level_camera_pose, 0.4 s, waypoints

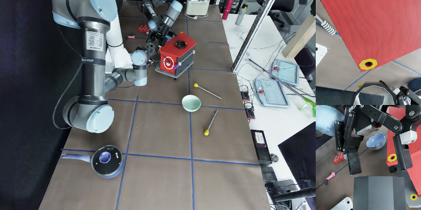R -68 778 967, 11 59 80, 74 49 -46, 66. L -29 742 999, -52 68 -52, 58 -18 -80, 88. Camera 1024, 1 82 57, 100 -1 0
R483695492511559580574549454066 L493686500448568448558482420088

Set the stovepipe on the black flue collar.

R483695492511559580574549454025 L489690496448567448557482420088
